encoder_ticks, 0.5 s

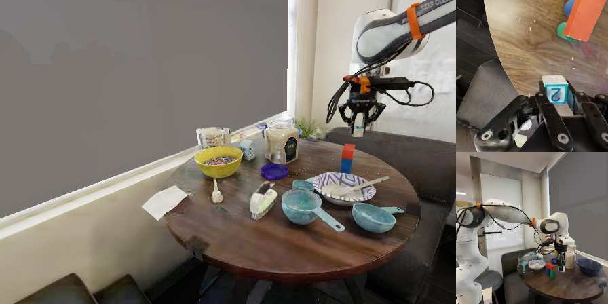R joints -35 1 13 -110 -3 112 40, 524 -216 116, 0 -2 -100, 87 49 -1, 30. Camera 302 599 374, 68 -63 -38, -70 -70 -9
1654,2058,2196,795,2019,3321,2508,30

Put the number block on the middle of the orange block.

1659,2064,2197,830,2030,3278,2515,0
